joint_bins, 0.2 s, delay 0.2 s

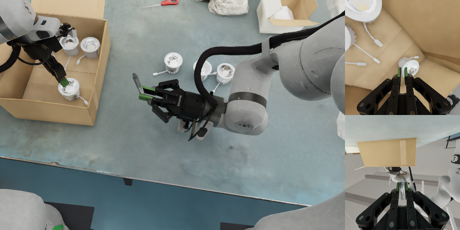R joints -10 25 25 -146 109 101 9, 379 61 157, 12 99 4, -99 12 0, 15. L joints 4 17 7 -131 -23 127 68, 442 336 58, -25 -33 -91, -56 -72 41, 9. Camera 0 0 850, 42 -3 -91, 10 -99 8

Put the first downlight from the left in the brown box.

128 128 128 128 128 128 128 0 128 128 128 129 129 127 129 79
